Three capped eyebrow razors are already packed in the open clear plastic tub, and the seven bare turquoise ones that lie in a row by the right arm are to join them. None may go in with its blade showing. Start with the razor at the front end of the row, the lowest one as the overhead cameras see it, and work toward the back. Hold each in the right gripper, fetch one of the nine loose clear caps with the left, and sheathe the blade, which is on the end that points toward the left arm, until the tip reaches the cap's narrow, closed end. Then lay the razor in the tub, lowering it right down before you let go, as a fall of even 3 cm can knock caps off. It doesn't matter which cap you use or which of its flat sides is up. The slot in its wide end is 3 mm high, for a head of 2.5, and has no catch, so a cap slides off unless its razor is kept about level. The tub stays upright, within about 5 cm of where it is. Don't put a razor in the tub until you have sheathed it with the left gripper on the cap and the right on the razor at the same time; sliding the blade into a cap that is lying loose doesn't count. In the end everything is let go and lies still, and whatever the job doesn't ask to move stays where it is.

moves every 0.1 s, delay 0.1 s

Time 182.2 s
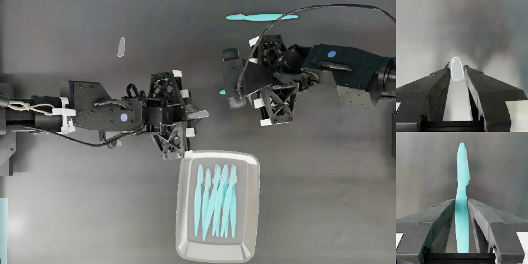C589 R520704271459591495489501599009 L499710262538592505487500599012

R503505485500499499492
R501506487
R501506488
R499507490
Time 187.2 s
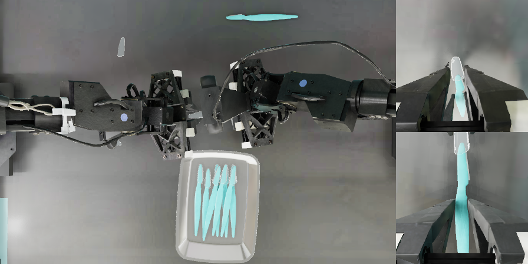C589 R511707263462592495489501599009 L499710262538592505487500599012

R489499498501500496492
R490499498501499497492
R494499499
R494499499
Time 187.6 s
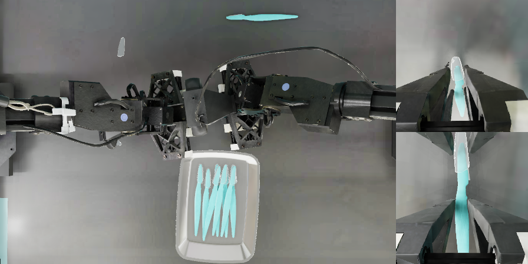C589 R508707263466594495489501599009 L499710262538592505487500599012

R493499498
R491499498
R493498498
R495499499
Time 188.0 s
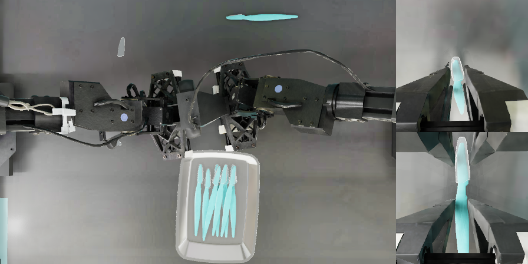C589 R505707262465594496489501599009 L499710262538592505487500599012

R497499500
R498498501
hold
R499498500
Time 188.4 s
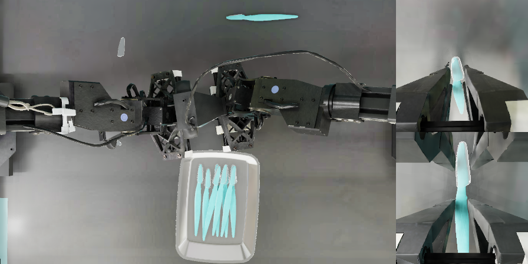C589 R505707262466594495489501599009 L499710262538592505487500599012

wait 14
L500500500500500500517
L500499500500500500517
L500500499500500500513
R503502500
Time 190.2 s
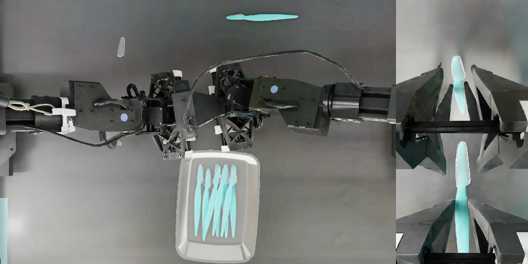C589 R504707262465594496489500599009 L499710262538592505487500599028

R503502500
R502501500
R502501499
R502501500 L496500500
R502501499 L493499499
R503496500 L485497498
R505492500 L479494497
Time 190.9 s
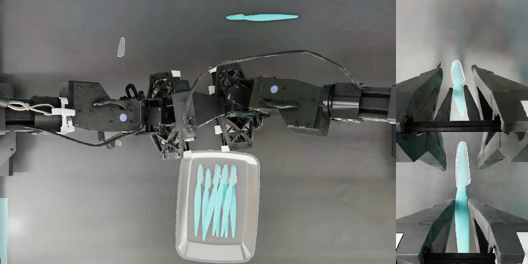C589 R504707262465594496489500599009 L497710262537593505487500599028

R505482497500506500492 L473493496501498499500
R505475493500511500492 L469494494501497499500
R501476488500515500492 L470495494501493499500
R497479485500518500492 L472498493500489500500
